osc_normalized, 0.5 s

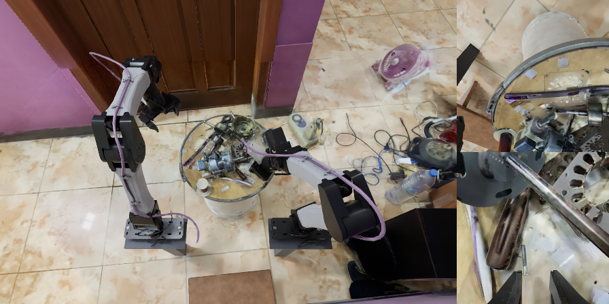R 212 -96 64, 20 50 -85, 83 -54 -12, 17. L 352 217 170, -8 -12 -99, 73 -69 3, 89. Camera -181 -27 968, 45 2 -89, 0 -100 -2

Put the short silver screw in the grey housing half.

[-0.019, 0.023, -0.062, 0.034, -0.002, 0.053, 0.60, 0.000, 0.000, 0.000, 0.000, 0.000, 0.000, -1.00]
